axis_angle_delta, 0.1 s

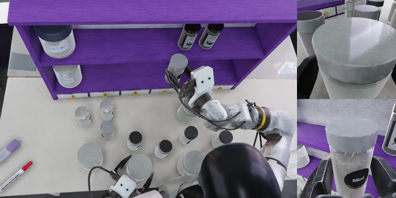R 337 12 282, 89 42 -18, 42 -91 0, 42. L 124 103 59, 71 -68 -18, -69 -73 0, 81. Camera 13 201 859, 38 -17 -91, -12 -98 13

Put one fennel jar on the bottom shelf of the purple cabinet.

right position: 0.4 0.5 1.9; rotation: 0.50 -0.73 0.47 2.0; gripper: 0.0
left position: 0.0 0.0 0.0; gripper: 8.1
